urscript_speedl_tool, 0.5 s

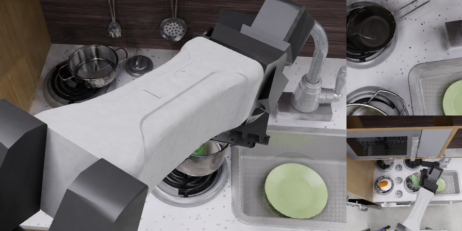R 76 523 354, 6 86 51, 98 6 -21, 6. Camera 607, 0 80 61, 100 0 0

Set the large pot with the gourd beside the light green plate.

speedl(in_tool([0.010, 0.011, 0.005, -0.08, 0.00, 0.11]), a=5)
rq_move(255)
